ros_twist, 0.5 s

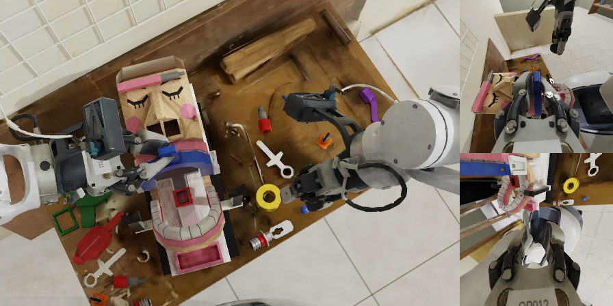R 314 -130 254, 2 57 -82, 2 -82 -57, 33. L 401 31 317, 0 -96 -26, -100 0 0, 13. Camera 175 1 1114, 25 -6 -97, -25 -97 0

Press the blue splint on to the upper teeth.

right_twist: {linear: {x: 0.000, y: 0.000, z: 0.000}, angular: {x: 0.00, y: 0.00, z: 0.00}}
right_gripper: {position: 0.033}
left_twist: {linear: {x: 0.000, y: -0.001, z: 0.002}, angular: {x: 0.00, y: 0.00, z: 0.00}}
left_gripper: {position: 0.027}
